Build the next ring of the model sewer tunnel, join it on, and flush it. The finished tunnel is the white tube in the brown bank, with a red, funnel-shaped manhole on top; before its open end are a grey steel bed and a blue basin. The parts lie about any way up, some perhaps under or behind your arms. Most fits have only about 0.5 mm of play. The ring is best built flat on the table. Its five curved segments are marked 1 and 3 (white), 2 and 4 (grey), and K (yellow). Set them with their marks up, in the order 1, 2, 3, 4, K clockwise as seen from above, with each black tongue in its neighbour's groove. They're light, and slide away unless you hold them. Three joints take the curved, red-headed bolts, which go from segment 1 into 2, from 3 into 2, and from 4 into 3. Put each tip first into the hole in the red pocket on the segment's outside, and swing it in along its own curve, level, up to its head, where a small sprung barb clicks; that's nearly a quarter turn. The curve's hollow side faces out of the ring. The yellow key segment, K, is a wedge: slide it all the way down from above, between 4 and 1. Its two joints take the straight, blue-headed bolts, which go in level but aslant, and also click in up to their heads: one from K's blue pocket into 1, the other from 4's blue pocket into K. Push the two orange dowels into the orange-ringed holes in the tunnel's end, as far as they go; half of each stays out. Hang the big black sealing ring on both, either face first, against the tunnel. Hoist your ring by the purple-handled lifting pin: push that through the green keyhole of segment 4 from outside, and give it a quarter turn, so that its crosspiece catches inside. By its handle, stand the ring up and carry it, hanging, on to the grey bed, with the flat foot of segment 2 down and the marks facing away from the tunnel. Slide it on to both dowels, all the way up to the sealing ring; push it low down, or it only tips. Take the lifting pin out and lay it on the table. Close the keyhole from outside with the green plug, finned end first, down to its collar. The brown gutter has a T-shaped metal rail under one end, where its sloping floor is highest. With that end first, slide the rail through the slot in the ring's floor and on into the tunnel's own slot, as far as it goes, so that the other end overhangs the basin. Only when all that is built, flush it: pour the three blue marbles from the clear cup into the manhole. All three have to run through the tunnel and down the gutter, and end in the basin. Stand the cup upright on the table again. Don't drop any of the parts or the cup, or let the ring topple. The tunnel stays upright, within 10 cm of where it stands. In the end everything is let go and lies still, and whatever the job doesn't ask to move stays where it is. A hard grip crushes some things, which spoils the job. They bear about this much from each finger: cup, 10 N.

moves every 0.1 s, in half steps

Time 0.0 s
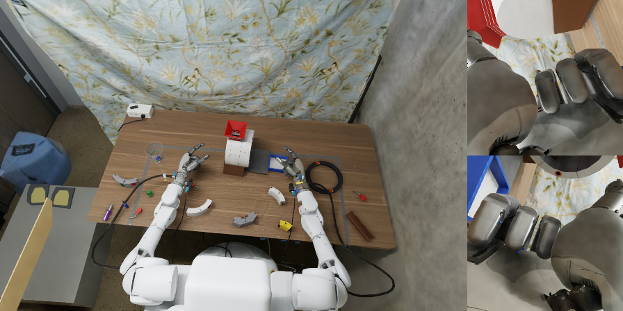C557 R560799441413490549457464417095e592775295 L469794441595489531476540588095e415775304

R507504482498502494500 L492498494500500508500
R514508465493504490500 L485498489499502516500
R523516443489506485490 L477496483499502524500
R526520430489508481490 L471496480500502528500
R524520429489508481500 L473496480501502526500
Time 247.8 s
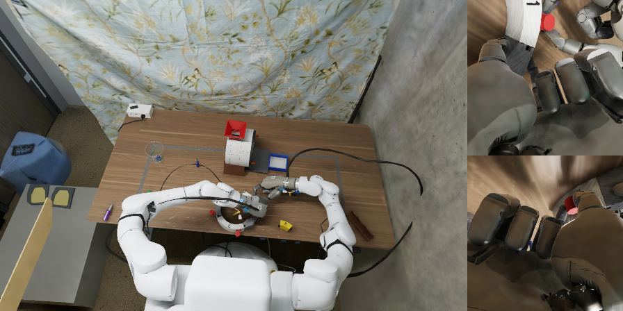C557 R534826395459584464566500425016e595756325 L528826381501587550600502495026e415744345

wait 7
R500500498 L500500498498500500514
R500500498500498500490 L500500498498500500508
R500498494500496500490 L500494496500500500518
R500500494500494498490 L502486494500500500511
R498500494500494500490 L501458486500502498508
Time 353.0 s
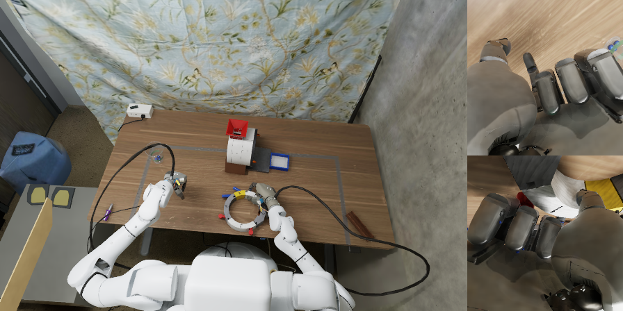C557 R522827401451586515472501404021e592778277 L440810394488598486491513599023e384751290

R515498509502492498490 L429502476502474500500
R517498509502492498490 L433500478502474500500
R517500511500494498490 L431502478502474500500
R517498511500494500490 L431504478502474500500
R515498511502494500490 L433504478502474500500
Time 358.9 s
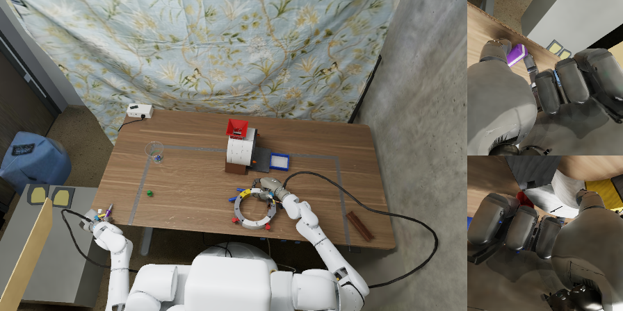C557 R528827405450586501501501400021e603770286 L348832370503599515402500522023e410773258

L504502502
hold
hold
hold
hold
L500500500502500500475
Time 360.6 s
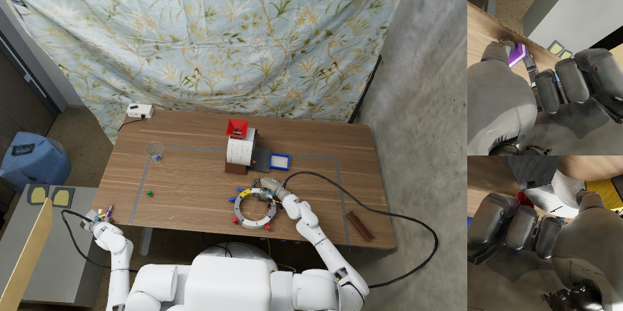C557 R529827405450586501501501400021e603770286 L349832370504599515402501522015e410773257

L508454504500502500490
L516440505502504502490
L539444510502512502490
L557458509500516502490
L559470509500516500490
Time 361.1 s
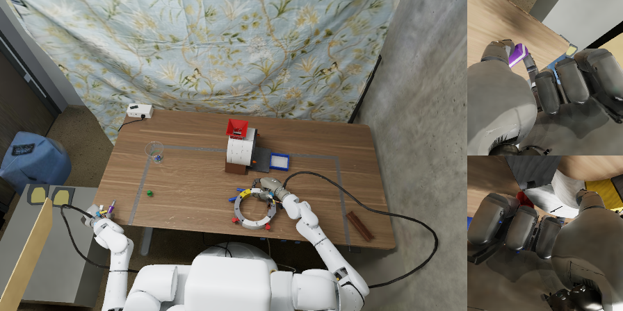C557 R529827405450586501501501400021e603770286 L357820372505599516404500529015e407770254

L567474510500518500490
L571476510500520500490
L575476510500522500490
L577482510500524500490
L577484510500524500490
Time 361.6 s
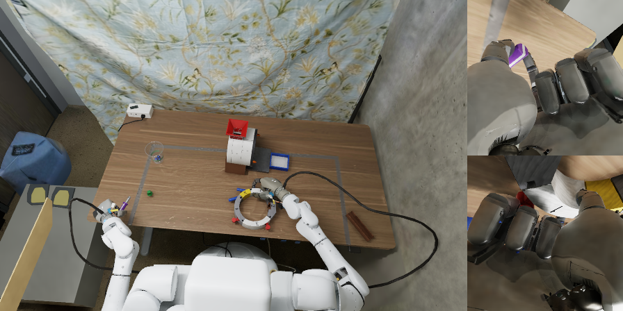C557 R529827405450586501501501400021e603770286 L373815374507599515411500545015e406767249

L573488508500524500490
L575492508502526500490
L577496510502528500490
L570500506500526500490e487484489
L571500508500526500490e484482493
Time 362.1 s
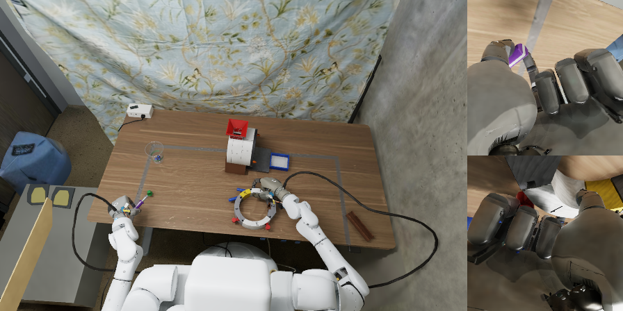C557 R529827405450586501501501400021e603770286 L391813377511598514423499563015e405764246

L575500508500528500490
L571502508500526500490
L571502508500526500490
L575500510500528500490
L571500508500528500490
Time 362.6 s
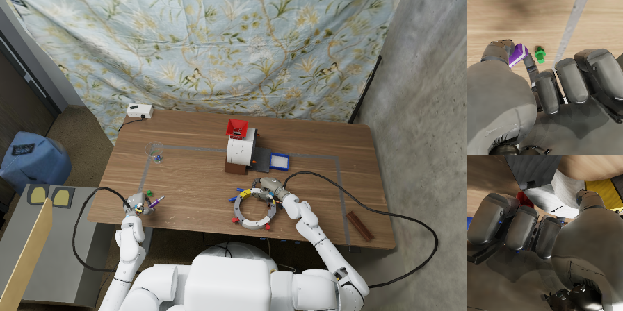C557 R529827405450586501501501400021e603770286 L408813379514598511439499579015e401761246

L571500508500528500490
L575502510500528500490
L571502510502526500490
L571500512502526500490
L573500512500528500490
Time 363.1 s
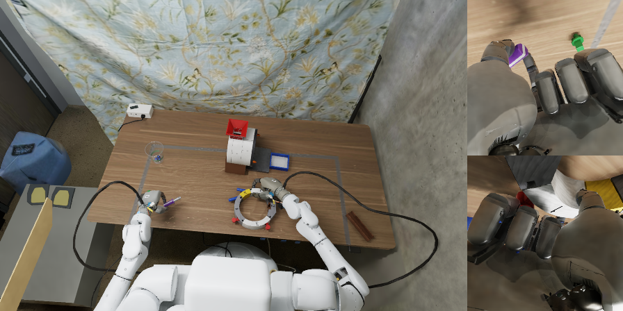C557 R529827405450586501501501400021e603770286 L425813381516598508459499591015e398760249

L571498512500526500490
L569500512502526500490
L573502512502526500490
L571504512502526500490
L573506514502524500490
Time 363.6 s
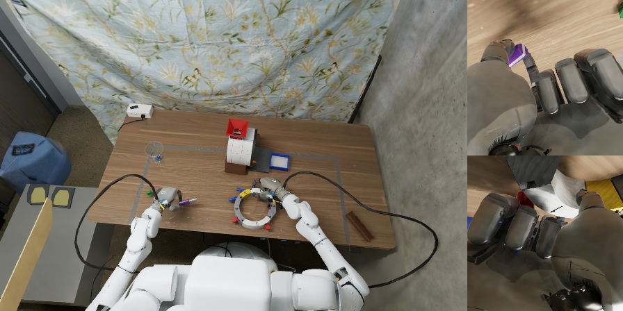C557 R529827405450586501501501400021e603770286 L442814383518598505480498598015e395760257

L575508514500524500490
L577508514500522500490
L575510514502522500490
L577514514502522500490
L577516514502520500490
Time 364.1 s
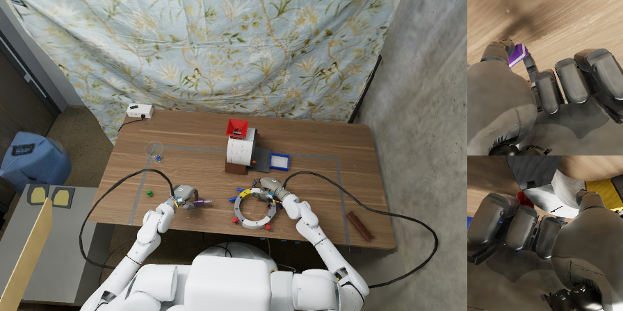C557 R529827405450586501501501400021e603770286 L459818386519598502498498600015e394763267

L549506509502512500490
L544506508500510500490
L545512509500510502490
L550512507502510500490
L542508506502508498490
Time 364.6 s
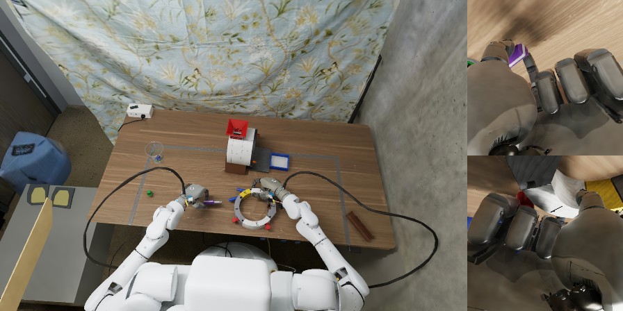C557 R529827405450586501501501400021e603770286 L469820387518598501506497600015e396766274

L534508504
L526508505
L524506503
L520504501
L518504501
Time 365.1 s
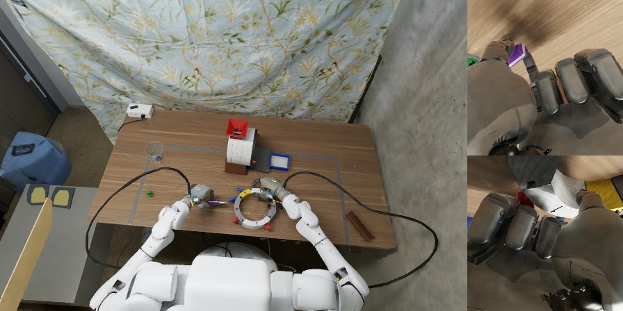C557 R529827405450586501501501400021e603770286 L475822388519598501508497600015e399769276

L518506503
L518506503e503504514
L514504501e501502512
L508500500
hold
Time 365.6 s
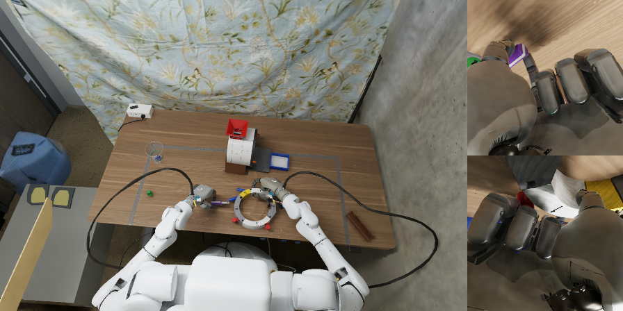C557 R529827405450586501501501400021e603770286 L478823388519598501507497600015e400770277

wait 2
L504506496
L506514492500500502490
L507522486498500504490
L511526481
L511524481
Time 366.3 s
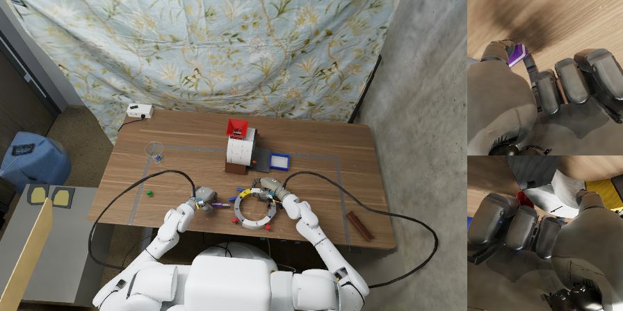C557 R529827405450586501501501400021e603770286 L479826387517599502508497600015e400770277

L507518488
L507514490
L512510491
L513510489
L510508491
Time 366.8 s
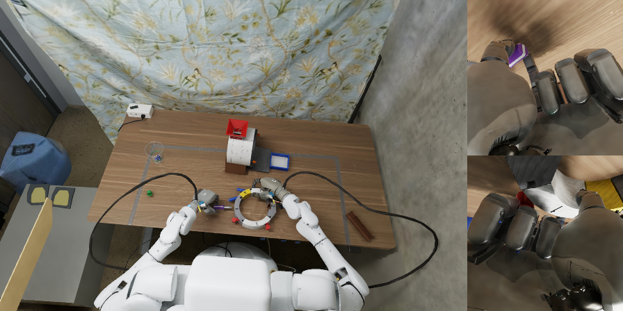C557 R529827405450586501501501400021e603770286 L481829384517599501508497600015e401771276

L512506495
L514504497
L512502497
L506500500
hold
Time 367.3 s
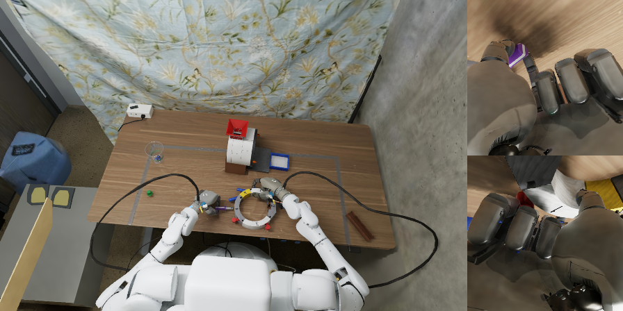C557 R529827405450586501501501400021e603770286 L483830384517598501508498600015e403772275

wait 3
L500502500
L502502500
L502502498
L504502498502498500490
L506502498
L512502493
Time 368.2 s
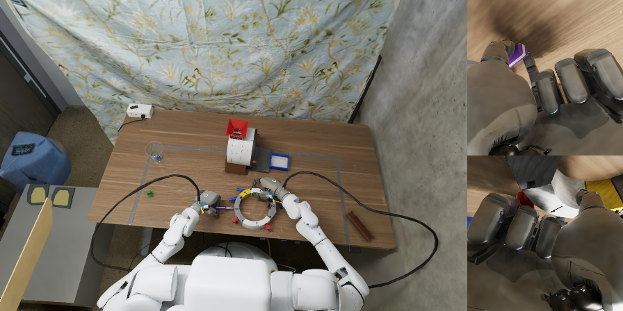C557 R529827405450586501501501400021e603770286 L484830384517599502507497600015e403772275

L512502495
L512500497
L514500497
L514500497
L516500497
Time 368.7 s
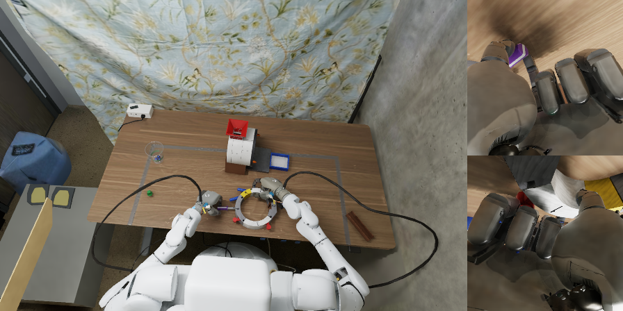C557 R529827406450587501500501400021e603770286 L485830384517599502506497600015e405773275

L518500497
L518500497
R496500498 L520500495
R496500498 L516498495
R494500496 L514498495
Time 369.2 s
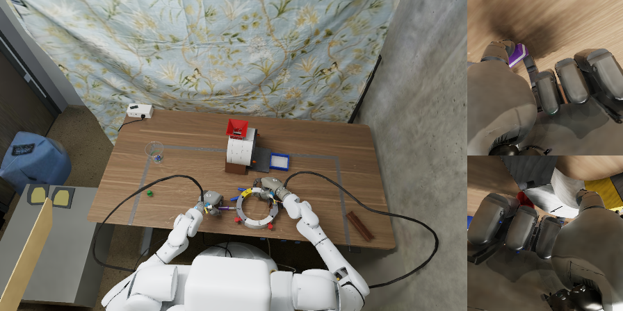C557 R530827406450587501500502400021e603770286 L487831384516599502506497600015e406774276

R494500496 L514498495
R494500496 L514498495
R496500498 L514496495
R496498498 L512496495
R496500496 L512496495
R496500496 L512496495
R496500498 L512496495
R496500498 L512498495
R496500498 L512498495
L512496495
L512496495
L512496495
L510496495
L508496496
L502496496
L498496496
L492496498
L488496501
L486496503
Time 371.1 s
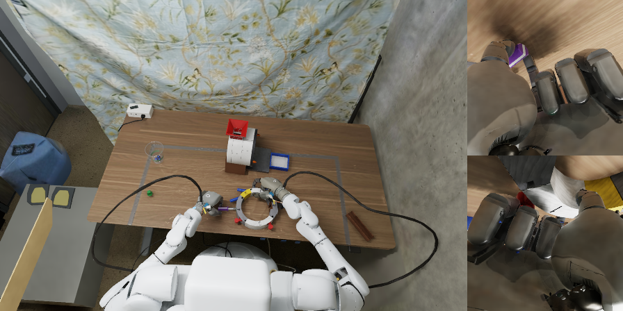C557 R529827405450587501501501400021e603770286 L486830383517598501507497600015e405773275

L484496503
R504500502 L486498503
R504500502 L488500503
R504500502 L492502502
R504500502 L492502500
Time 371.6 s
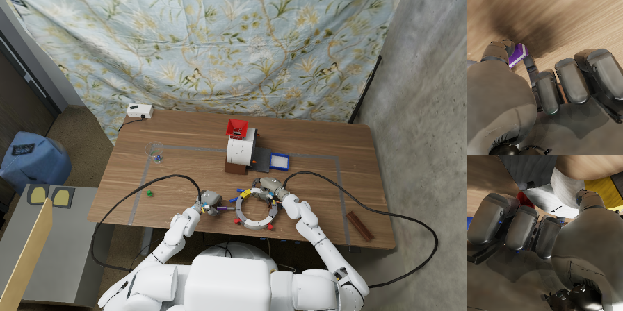C557 R528827405450586501501501400021e603770286 L485830384518598502507497600015e404773275

R504500502 L494502500
R504500502
R504500502
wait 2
L500500500
L502500498
L502500496500498498490
L504502494
